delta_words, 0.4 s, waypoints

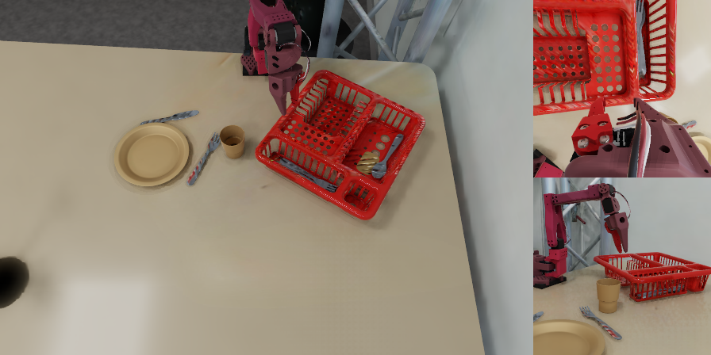R 45 616 477, 6 95 -30, -59 -21 -78, 32. Camera 740, 0 89 45, 100 0 0

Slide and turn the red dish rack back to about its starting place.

done
